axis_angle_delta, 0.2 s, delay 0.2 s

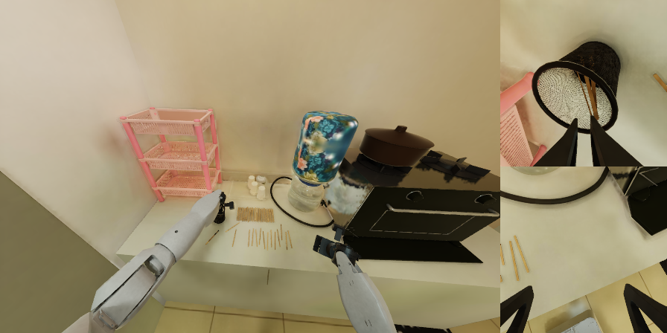R 481 -312 189, 55 -25 -79, -45 -89 -3, 89. L 738 265 114, 33 23 -92, -92 -12 -36, 13. Base. Camera 154 59 853, 83 -1 -56, 0 -100 2

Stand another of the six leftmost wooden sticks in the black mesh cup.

right position: 0.0 0.0 0.0; rotation: -0.26 -0.04 -0.97 0.1
left position: 0.5 -0.5 1.4; rotation: -0.58 -0.81 -0.05 4.4; gripper: 1.8
